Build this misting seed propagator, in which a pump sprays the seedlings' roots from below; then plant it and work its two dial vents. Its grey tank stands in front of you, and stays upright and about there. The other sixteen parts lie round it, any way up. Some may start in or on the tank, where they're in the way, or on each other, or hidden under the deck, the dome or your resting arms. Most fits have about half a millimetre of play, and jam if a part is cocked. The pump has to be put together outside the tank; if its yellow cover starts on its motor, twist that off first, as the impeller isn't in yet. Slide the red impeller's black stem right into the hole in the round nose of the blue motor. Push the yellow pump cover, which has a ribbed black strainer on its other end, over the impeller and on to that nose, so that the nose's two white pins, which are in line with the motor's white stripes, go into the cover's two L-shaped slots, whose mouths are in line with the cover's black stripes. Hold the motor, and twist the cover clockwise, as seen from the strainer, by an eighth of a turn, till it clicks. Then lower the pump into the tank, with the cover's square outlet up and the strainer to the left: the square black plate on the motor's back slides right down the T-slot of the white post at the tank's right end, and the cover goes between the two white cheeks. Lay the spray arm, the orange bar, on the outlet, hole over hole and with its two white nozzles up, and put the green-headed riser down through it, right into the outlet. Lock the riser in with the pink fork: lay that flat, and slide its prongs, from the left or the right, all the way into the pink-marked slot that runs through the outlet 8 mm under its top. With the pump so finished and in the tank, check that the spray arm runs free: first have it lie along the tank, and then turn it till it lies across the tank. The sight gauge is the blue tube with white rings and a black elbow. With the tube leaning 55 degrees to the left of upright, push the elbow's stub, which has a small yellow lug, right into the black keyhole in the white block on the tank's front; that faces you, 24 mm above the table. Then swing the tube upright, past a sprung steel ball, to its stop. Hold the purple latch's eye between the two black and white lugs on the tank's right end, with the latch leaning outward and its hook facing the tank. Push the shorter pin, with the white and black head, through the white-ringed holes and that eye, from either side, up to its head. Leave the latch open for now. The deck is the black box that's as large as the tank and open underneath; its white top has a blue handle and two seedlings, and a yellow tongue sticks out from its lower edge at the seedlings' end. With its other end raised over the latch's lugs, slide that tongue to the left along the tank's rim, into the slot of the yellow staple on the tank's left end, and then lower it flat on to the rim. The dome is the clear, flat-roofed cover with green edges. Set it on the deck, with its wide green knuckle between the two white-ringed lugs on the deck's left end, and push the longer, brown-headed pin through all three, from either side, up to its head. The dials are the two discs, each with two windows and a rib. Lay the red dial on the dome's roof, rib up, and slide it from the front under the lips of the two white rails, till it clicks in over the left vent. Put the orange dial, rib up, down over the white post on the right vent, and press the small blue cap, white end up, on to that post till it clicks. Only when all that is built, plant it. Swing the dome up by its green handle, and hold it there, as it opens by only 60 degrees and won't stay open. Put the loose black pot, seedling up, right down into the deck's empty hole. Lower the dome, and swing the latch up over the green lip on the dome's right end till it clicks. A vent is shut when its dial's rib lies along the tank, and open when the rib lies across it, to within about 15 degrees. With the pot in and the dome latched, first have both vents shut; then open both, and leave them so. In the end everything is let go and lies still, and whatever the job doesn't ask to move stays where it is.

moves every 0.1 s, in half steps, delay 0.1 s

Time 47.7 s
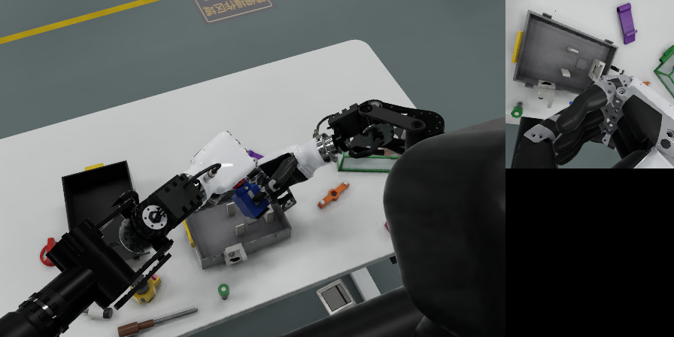C556 R499695368419480445447564555040e598655354 L493688373525595517570470565026e433637284

R496492501 L507510492496502499529
R496492501 L501506496498500499529
R496492501 L501506496498500499521
R506514500 L501500498500498500506
R506514502 L501462498
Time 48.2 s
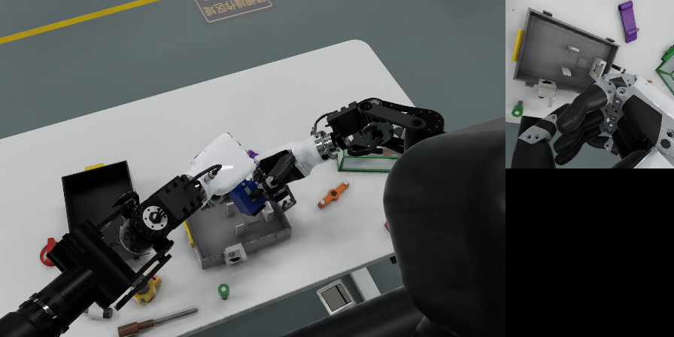C556 R498692368419478445445563555040e598655354 L493689373524596517570471566045e432636283

R504510501 L501422498
R504506501 L497436503
L497478503
hold
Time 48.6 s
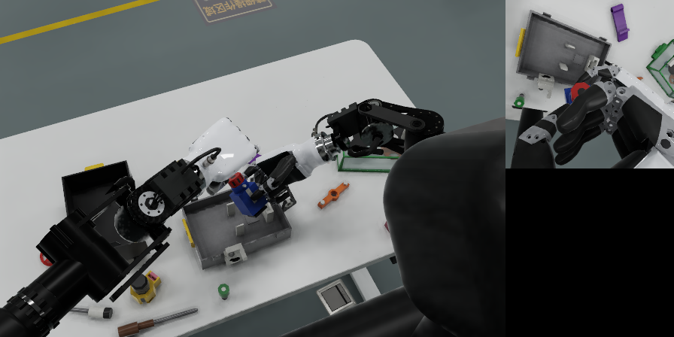C556 R498693369419479445446563555040e598655354 L493679373525595517569471566045e431632282

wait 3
L478510483496498501500
L454520466492496504500
L438526459490494505500
L456518473494496504500
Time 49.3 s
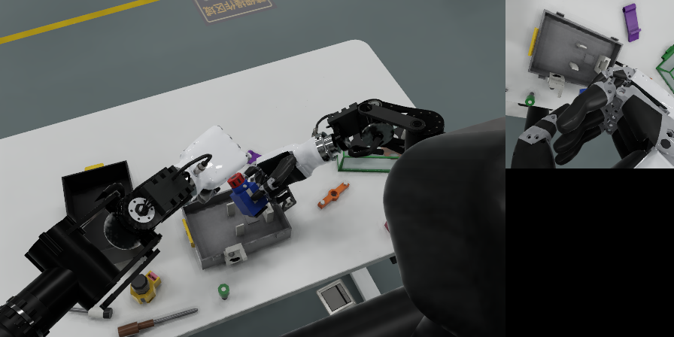C556 R498693369419479445446563556040e598655354 L486682367522597513569475568045e429631279

L460522474494496504506
L456532467492496504506
L443542461490494505505
L462528475495494503500
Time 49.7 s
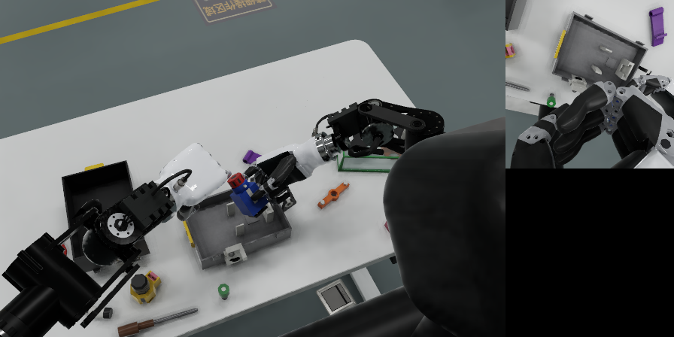C556 R498693369419479445446563556040e598655354 L479687363520598509568480570048e427630273

L464528476495496503500
L457536469494496504500
L445546463492494506500
L464530476495496503500
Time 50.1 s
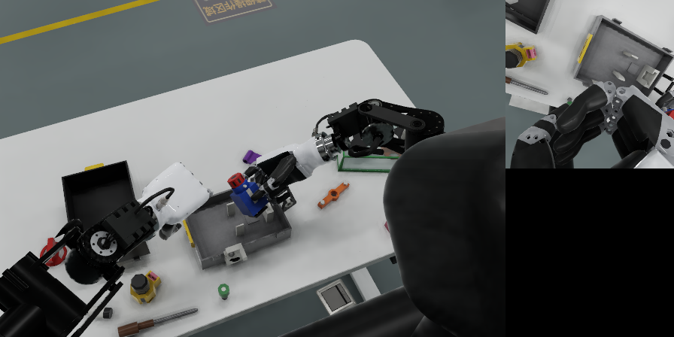C556 R498693369419479445446563556040e598655354 L471693357517598506567484573049e425630268

L464530476493496502500
L457538469492494504500
L445546463492492506500
L464530476494496504500
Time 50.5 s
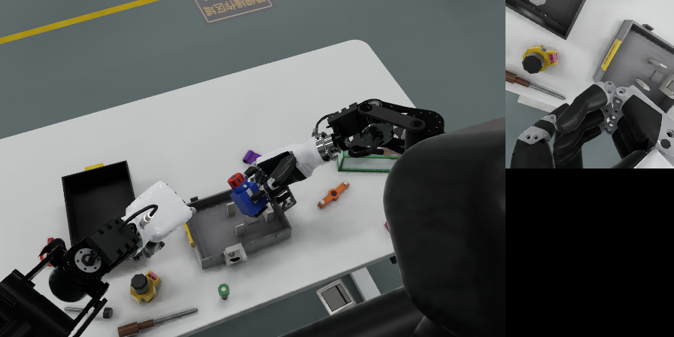C556 R498693369419479445446563556040e598655354 L462701351514599501564490576049e424630264

L466532476494496504500
L461542473494496504500
L454552466492494504500
L469536478495496503500
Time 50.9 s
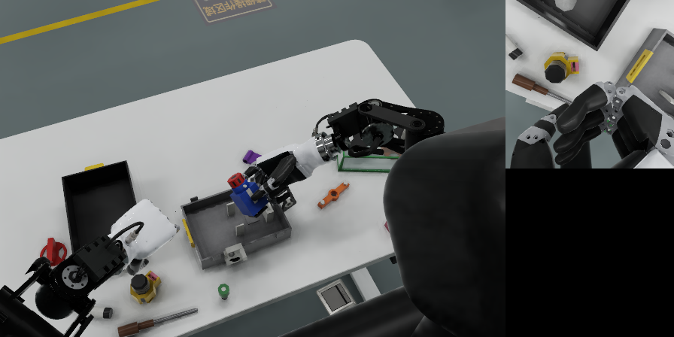C556 R498693369419479445446563556040e598655354 L455709346511599498563495578049e424631261

L476530482495498503500
L478528484
L480530483496498501500
L486524485
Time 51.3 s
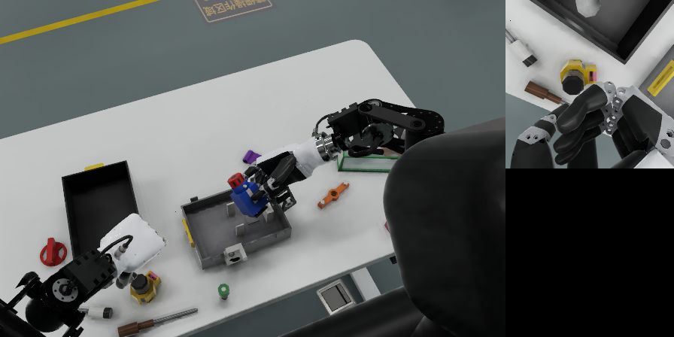C556 R498693369419479445446563556040e598655354 L450714343510599495561498579049e424632260

L489520488497498501500
L490516491
L492514493
L494512494
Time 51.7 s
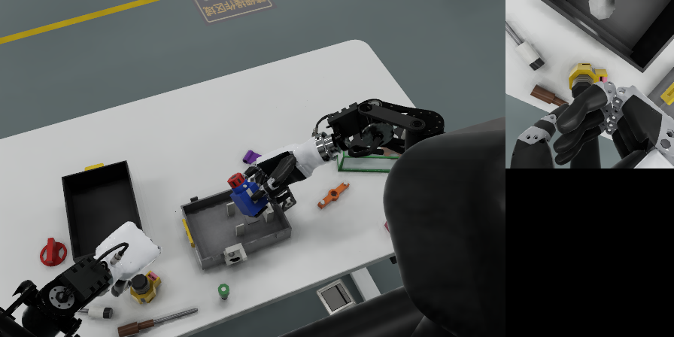C556 R498693369419479445446563556040e598655354 L449717341509599494561499579049e424633260

L494512494497500501500
L496510494e499492508
L496510494e499492508
L496498505
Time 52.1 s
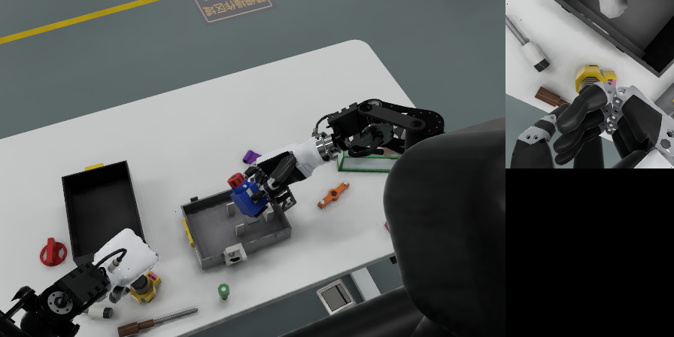C556 R498693369419479445446563556040e598655354 L447720339509599493561501579049e424633260

hold
hold
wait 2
L500514500
L501524498
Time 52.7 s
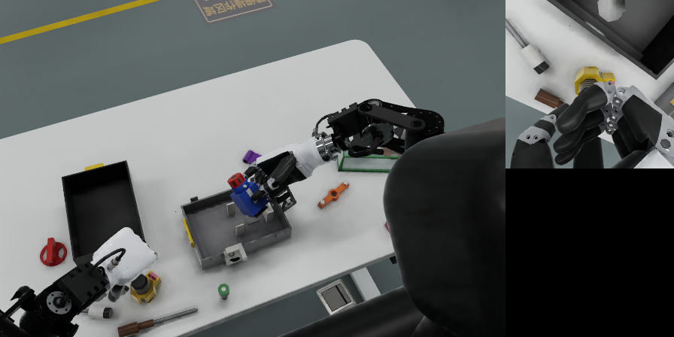C556 R498693369419479445446563556040e598655354 L447720340509599494561500580049e424633261

L502528494498498499500
L501522496
L501518496
L503512497
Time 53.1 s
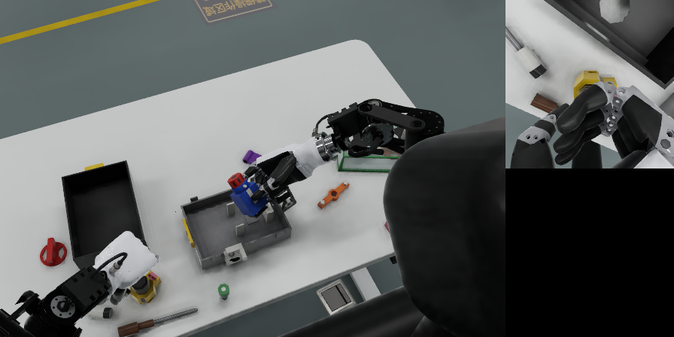C556 R498693369419479445446563556040e598655354 L447724340509599494560500580049e424635262

L501512496
L501512498e503498511
L501514496e502498513
L500504506
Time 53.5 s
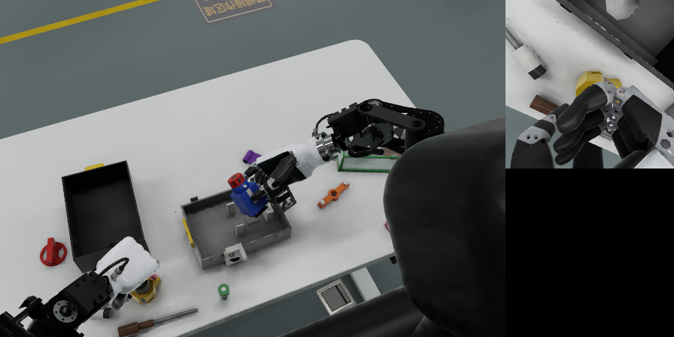C556 R498693369419479445446563556040e598655354 L447727339509599493560500580049e425636263

L501504504502500501460
L502506501500500500460
L503504497498500499470
L504504495498500499475
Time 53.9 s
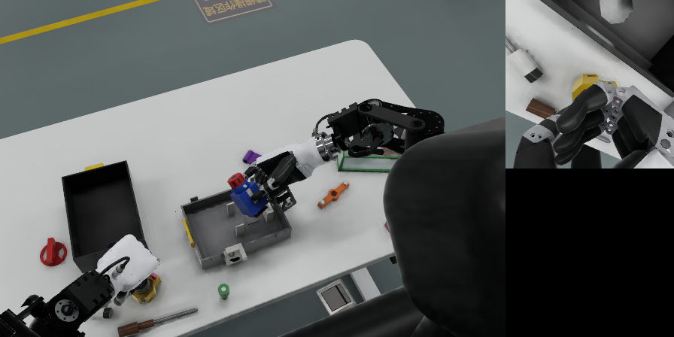C556 R498693369419479445446563556040e598655354 L447727340509599494560499580029e425636264

L502504494497502501475
L502504494497502501475
L502504494
L502504494
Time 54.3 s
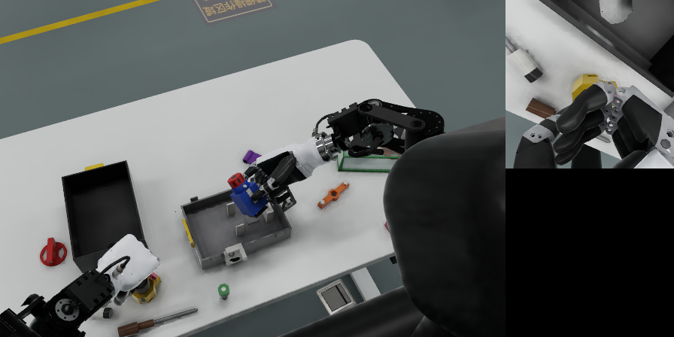C556 R498693369419479445446563556040e599655354 L447727340509599494560500580029e425635264

L501504496
L501504496
L501504496
L501504496
R515498500508496494490 L507474498499498497490
R529496501516490488490 L513446500497498495490
R533492502521488488490 L508424509502496494490
R537492502523488486490 L521434519502490486490
R544494500526486485490 L541446524499484477490
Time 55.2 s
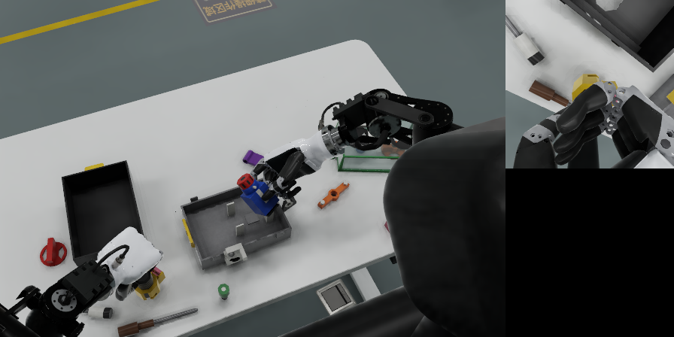C556 R504693369422492438447561559040e601651355 L450718340514599492557499582029e424631262

R531494502518490489490e518458508 L536468518500490481490
R531494502520488490490e518452508 L538470519500490481490
R541494503526486485490 L550464522498484474490
R531492502518490489490 L540472519500490481490
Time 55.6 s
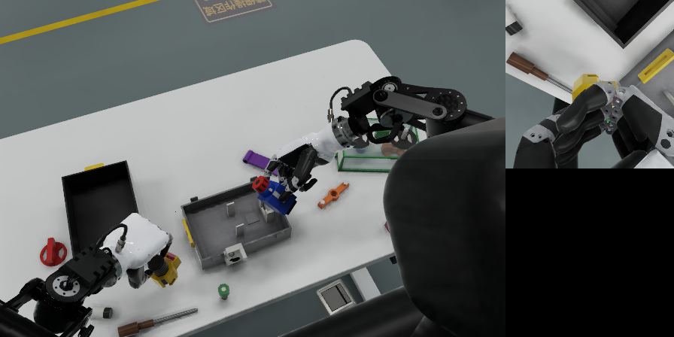C556 R512693369428510432447556564040e606644356 L459710344531595492548492587029e424630262

R532492500518490489490 L538472519499490483490
R542494499526486485490 L549464524497486476490
R531492502520490490490e515458500 L540470519500492481490
R529494501518488489490e513454500 L541474517500490481490
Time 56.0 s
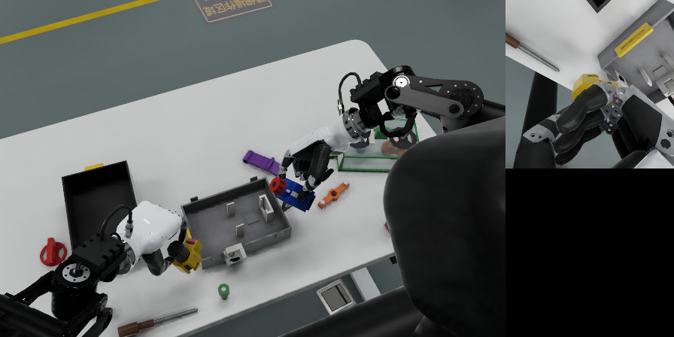C556 R520692369436528429447551568040e610637356 L468704348546588494538486591029e424631264

R541494503524486485490 L550466522498484474490
R529492501518490489490 L541474515498490480490
R530494499518490489490 L539476515497490482490
R540496498526486485490 L550468522497484476490
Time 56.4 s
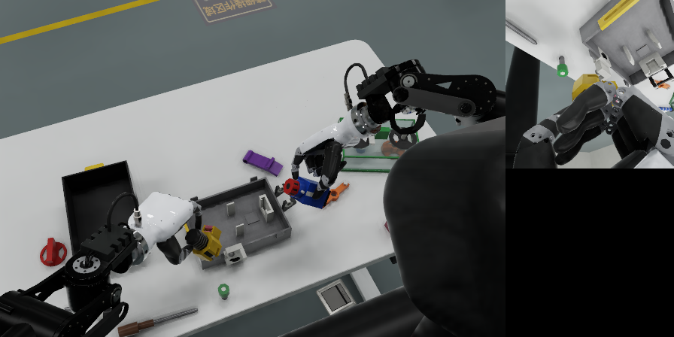C556 R527691369445544429446546570040e613630355 L476699351559580498526484595029e425633265

R531494502518488489490e513460494 L541474515500490481490e504520506
R511496499505496497490e501466498 L542476514498490480490e504522506
R501496503 L549472518494486473490
L544476514498492480490
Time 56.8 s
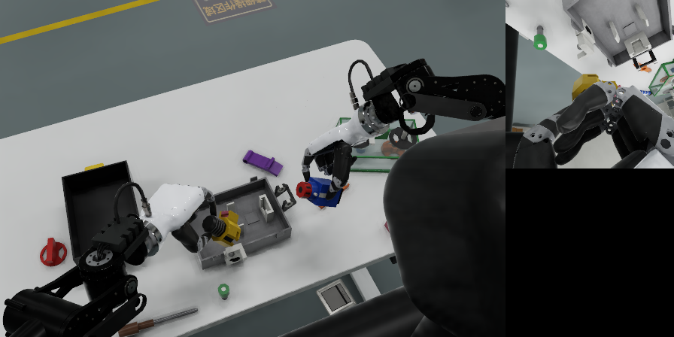C556 R531691369450552430445543571040e614625355 L485693355572569502514482597029e426636267

L541474515500490481490
L550466520498484474490
L541474515498490480490
Re496482501 L540478513497492482490
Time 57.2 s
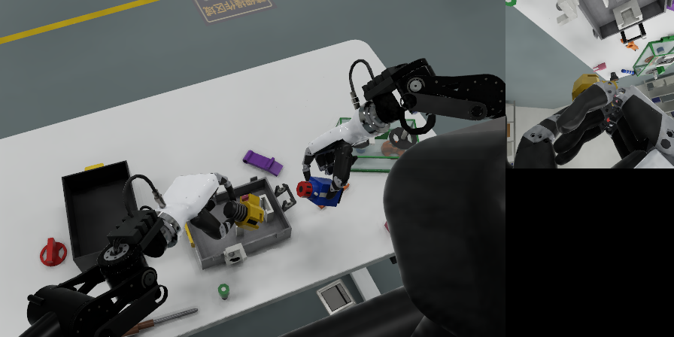C556 R531691369450551430445543571040e614624354 L494688358581558507504483598029e427640270

Re494480500 L541474517498488480490
L544472514499490479490
L527484507500494487490
L521488507501494492490
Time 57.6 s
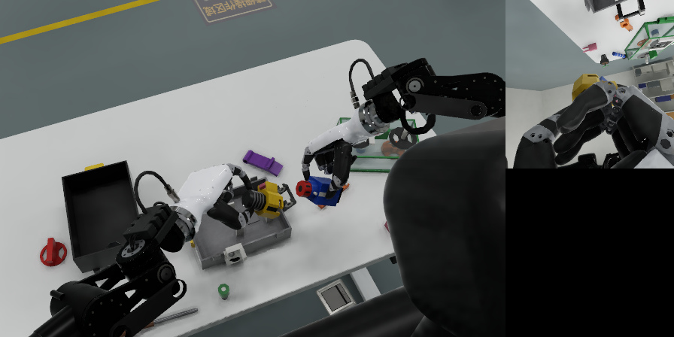C556 R531691369450551430444543571040e614623354 L500684361587549512495484599029e429643273

L520486509499494489490
L522484509499496489490
L517488507499496491490
L513488506500496494490
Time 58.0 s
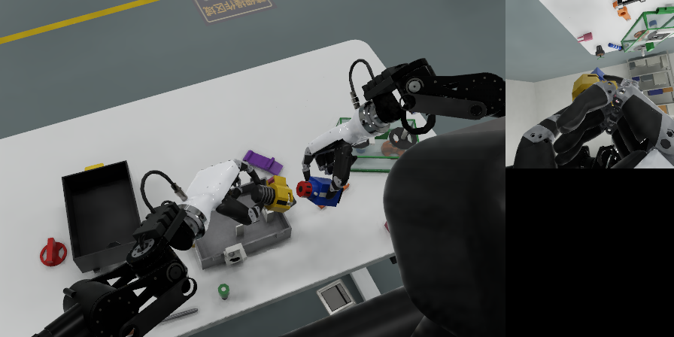C556 R531691369450551430444543571040e614622354 L504682362589544515491486599029e430644275

L511490506500496494490
Re496486501 L511490506500496494490
Re496486501 L511492506
L511490504501498496490
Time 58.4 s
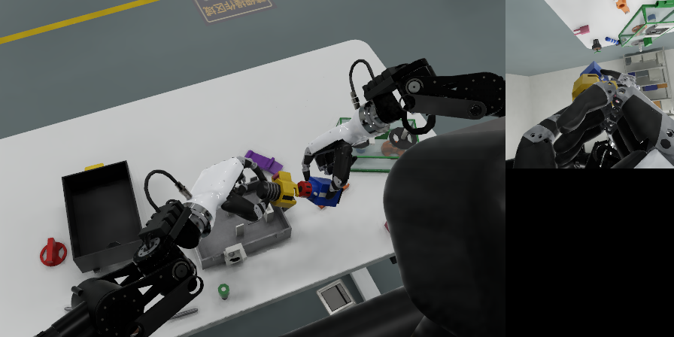C556 R531691369450551430445543571040e614621354 L506681363590540517487487598029e431646276

L509490505502498494490
L503492503
hold
L497496501
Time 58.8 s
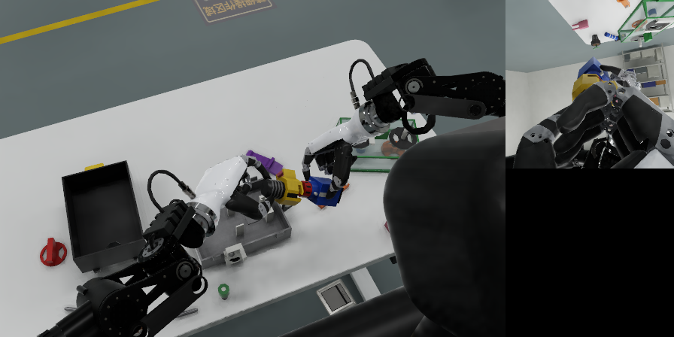C556 R531691369450551430445543571040e613621354 L507680363591538517487487598029e432646277

L499496502
L497496503
L497498501
hold
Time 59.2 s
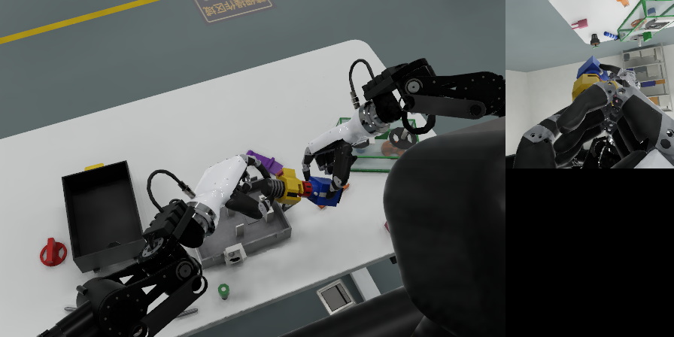C556 R531691369450551430444543571040e613621354 L507679363591538518486486598029e432647277

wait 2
L504502501499498502490
L508502501501496503490
L516502501504496501490
L516502501504498501490
L513502498
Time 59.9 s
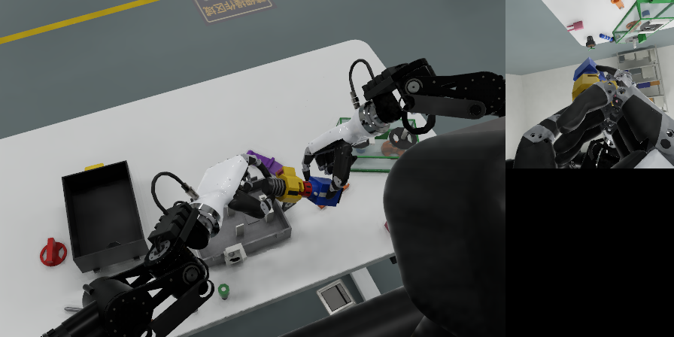C556 R531691369450551430444543571040e613621354 L508680364589539522483485597029e433647278

L507500498
hold
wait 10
L504502501
L508504502
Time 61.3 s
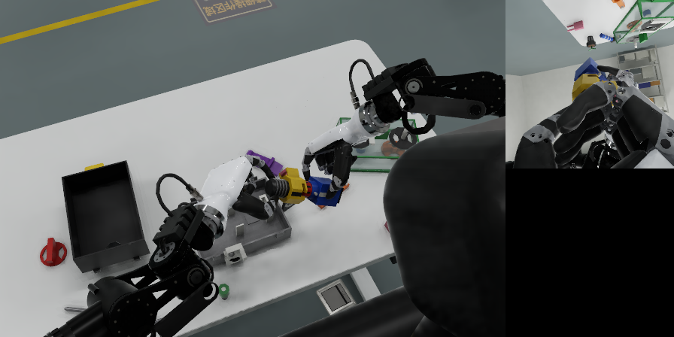C556 R531691369450551430444543571040e613621354 L509680364590539521484484597029e433648278

L508506502
L508506502
L510506501
L508506502
